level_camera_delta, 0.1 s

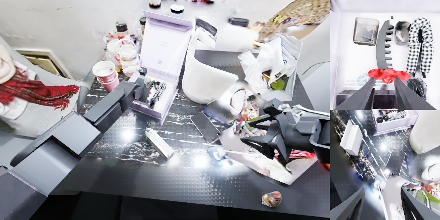R 237 387 150, -50 77 40, 61 -1 79, 56. L -101 578 424, 20 83 52, 93 1 -37, 29. Base. Camera 614, 0 87 50, 100 0 0

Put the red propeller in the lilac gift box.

R500500500500500500501 L503488494496500501501
